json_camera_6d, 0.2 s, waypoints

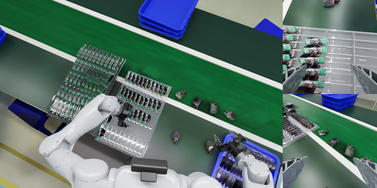R 434 212 1030, -25 -54 80, 95 -29 10, 82. L -65 153 1169, 47 41 78, -27 91 -32, 82. Camera 1258, 1 -35 -94
{"right": {"position": [0.434, 0.212, 1.030], "rotation": [-0.174, -0.789, -0.590, 0.952, -0.287, 0.103], "gripper": 0.082}, "left": {"position": [-0.065, 0.153, 1.169], "rotation": [0.841, 0.063, -0.537, -0.272, 0.908, -0.319], "gripper": 0.082}}

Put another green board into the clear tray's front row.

{"right": {"position": [0.434, 0.212, 1.030], "rotation": [-0.174, -0.789, -0.590, 0.952, -0.287, 0.103], "gripper": 0.082}, "left": {"position": [-0.010, 0.139, 1.183], "rotation": [0.830, 0.077, -0.552, -0.298, 0.898, -0.323], "gripper": 0.083}}
